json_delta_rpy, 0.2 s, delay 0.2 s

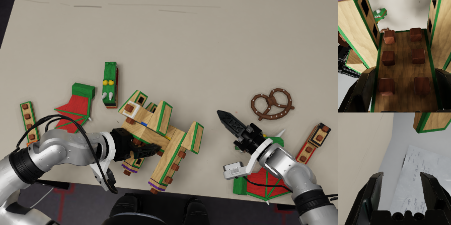R 328 -134 196, 65 74 -17, -9 30 95, 45. L 256 33 194, 33 -69 -64, 54 70 -47, 65. Camera 99 -30 919, 30 3 -95, 9 -100 0

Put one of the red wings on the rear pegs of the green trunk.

{"right": {"position": {"x": 1.6, "y": -10.3, "z": -13.8}, "rotation": {"roll": 0.0, "pitch": 4.1, "yaw": -4.4}}, "left": {"position": {"x": -0.3, "y": -2.1, "z": -4.0}, "rotation": {"roll": -0.4, "pitch": 7.6, "yaw": 6.4}, "grip": 0.30}}
